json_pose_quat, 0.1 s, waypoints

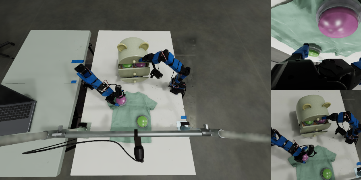R 88 -49 205, 22 73 -65, -33 68 65, 0. L -166 89 86, -40 -54 -74, 89 -41 -19, 92. Camera -275 -21 671, 33 1 -94, 6 -100 1
{"right": {"position": [0.088, -0.049, 0.205], "rotation": [0.170, -0.113, 0.900, 0.385], "gripper": 0.000}, "left": {"position": [-0.166, 0.089, 0.086], "rotation": [0.115, 0.767, 0.530, -0.342], "gripper": 0.092}}

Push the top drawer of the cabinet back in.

{"right": {"position": [0.093, -0.049, 0.205], "rotation": [0.170, -0.116, 0.899, 0.387]}}
